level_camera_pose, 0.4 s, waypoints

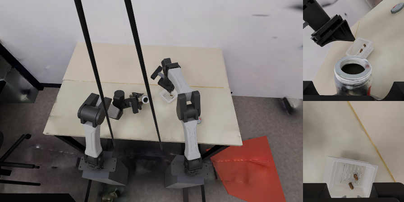R 140 908 584, -4 98 18, 59 -12 80, 20. L -48 930 552, 89 22 41, 15 69 -71, 44. Camera 996, 1 87 49, 100 -1 0
R535727396496598518559488580020 L488733388589522541515569429044

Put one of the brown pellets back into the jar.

R535737398495599511546492589022 L488733388588522541515569429000
